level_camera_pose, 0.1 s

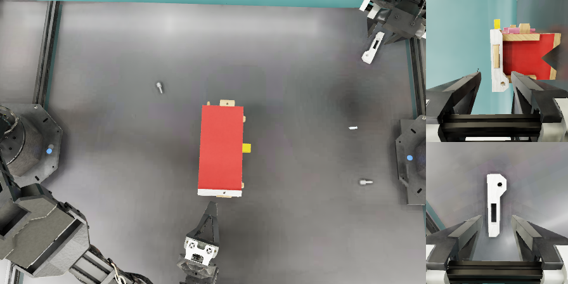R 370 774 445, -12 97 -21, -88 -1 47, 34. L -10 721 48, 30 1 95, 0 100 -1, 36. Camera 812, -1 97 25, 100 1 0
R593693361488597479412499547034 L497680262530501595500600499036

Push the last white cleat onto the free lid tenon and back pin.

R593694360488597478412500547035 L497680262530501595500600499037
